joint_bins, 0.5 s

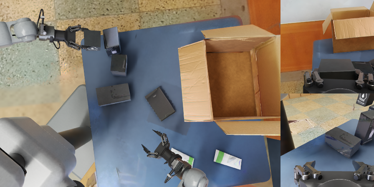R joints 31 -5 -86 92 48 22 -77, 316 -322 211, -1 80 -60, 100 6 6, 89. L joints -14 -11 67 -108 -66 2 17, 511 177 274, 58 -71 -39, -79 -61 -5, 69. Camera 386 -208 1438, 6 4 -100, 63 -78 1

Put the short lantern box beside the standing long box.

128 128 128 128 128 128 128 255 154 118 128 147 135 106 116 83
